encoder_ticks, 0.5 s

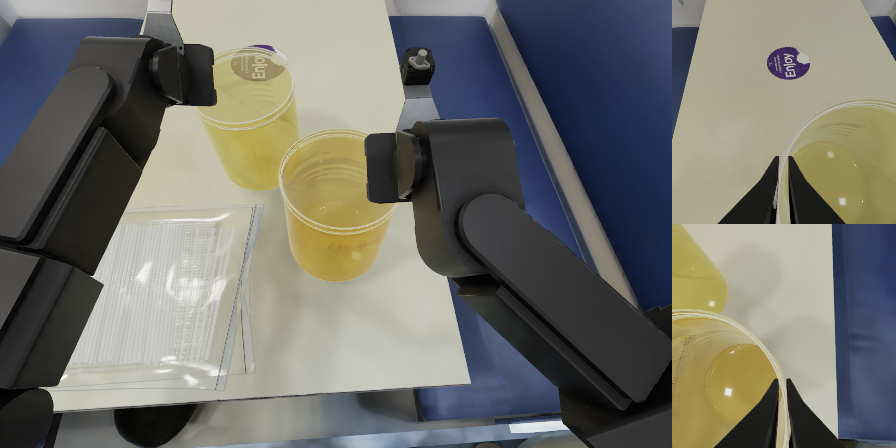R joints -54 27 53 -87 -44 -42 73, 590 -181 199, 58 3 -82, 4 -100 -1, 6. L joints 63 7 -16 32 11 8 -45, 757 72 200, 75 -9 -65, -10 -99 2, 7. Camera 325 -78 547, 49 -6 -87, -7 -100 4
1434,2358,2655,1057,1546,1574,2880,6,2763,2125,1871,2415,2175,2143,1533,7

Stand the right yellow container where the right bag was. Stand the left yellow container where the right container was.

1498,2412,2659,960,1544,1551,2855,0,2787,2162,1833,2327,2207,2122,1602,0
